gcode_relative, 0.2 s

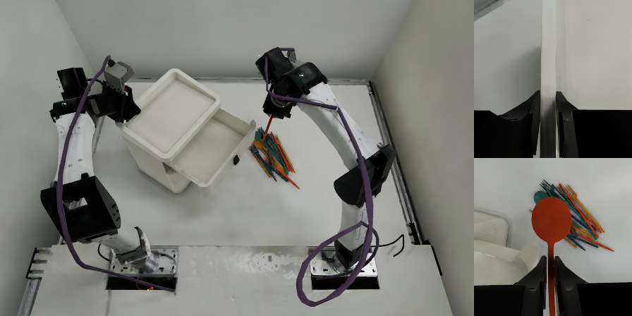R 378 -83 272, 56 -7 -83, -33 -93 -15, 6. L 392 333 266, 71 -48 -52, -56 -83 2, 16. Camera -182 37 964, 50 -1 -87, 0 -100 2

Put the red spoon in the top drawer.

T1 G91 G1 X-10.4 Y21.6 Z1.1 A1.8 B-0.8 C-1.0 S0.0
T2 G91 G1 X0.0 Y0.0 Z0.0 A0.0 B0.0 C0.0 S0.0
